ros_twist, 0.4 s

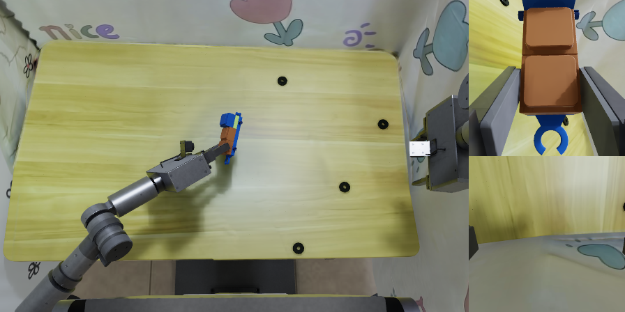R 332 -370 220, 6 8 -99, 99 -9 5, 80. L 393 31 139, 55 -79 -26, -27 -47 84, 30. Camera 87 2 995, 32 0 -95, -1 -100 0

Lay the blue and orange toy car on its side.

right_twist: {linear: {x: 0.142, y: 0.416, z: -0.090}, angular: {x: 0.80, y: -0.06, z: -1.29}}
right_gripper: {position: 0.080}
left_twist: {linear: {x: 0.000, y: 0.000, z: 0.000}, angular: {x: 0.00, y: 0.00, z: 0.00}}
left_gripper: {position: 0.018}
